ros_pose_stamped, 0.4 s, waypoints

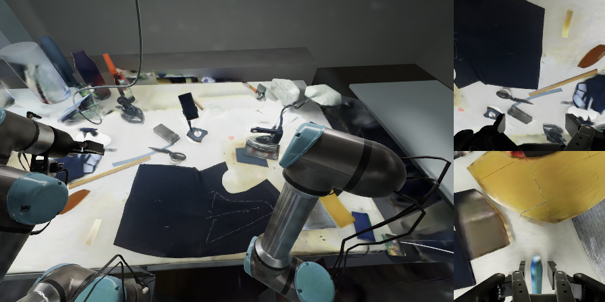R 517 -469 14, 0 0 -100, -91 41 0, 36. L 373 369 431, 49 1 -87, 0 100 1, 88. Camera -51 -59 907, 65 -3 -76, -6 -100 -1
right_pose: {position: {x: 0.5165, y: -0.4692, z: 0.0144}, orientation: {x: -0.545, y: 0.838, z: 0.000, w: 0.001}}
right_gripper: {position: 0.0358}
left_pose: {position: {x: 0.3731, y: 0.3692, z: 0.4315}, orientation: {x: 0.004, y: 0.968, z: 0.005, w: 0.251}}
left_gripper: {position: 0.0876}

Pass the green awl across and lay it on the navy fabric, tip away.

right_pose: {position: {x: 0.5165, y: -0.4692, z: 0.0093}, orientation: {x: -0.545, y: 0.839, z: 0.000, w: 0.000}}
right_gripper: {position: 0.0360}
